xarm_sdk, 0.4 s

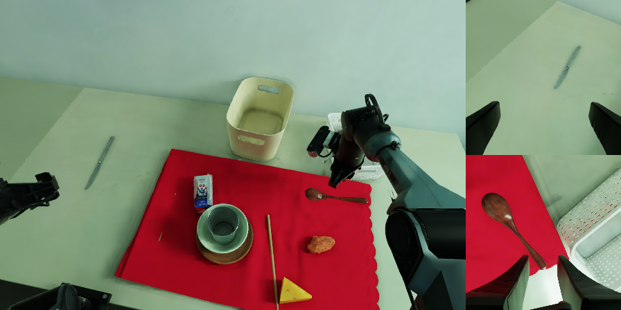R 435 -264 111, 15 -19 -97, 87 -45 22, 31. L 188 424 218, 62 41 -67, 56 -83 1, 99. Camera 5 -45 694, 59 11 -80, 18 -98 0
right.set_servo_cartesian([435.0, -264.5, 111.0, 167.3, 5.8, 61.5])
right.set_gripper_position(260)
left.set_servo_cartesian([188.1, 423.7, 218.3, 179.2, -47.9, 34.4])
left.set_gripper_position(841)

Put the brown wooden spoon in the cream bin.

right.set_servo_cartesian([415.3, -257.9, 86.0, 170.0, 16.0, 76.2])
right.set_gripper_position(258)
left.set_servo_cartesian([188.1, 423.6, 218.2, 179.1, -47.9, 34.5])
left.set_gripper_position(848)
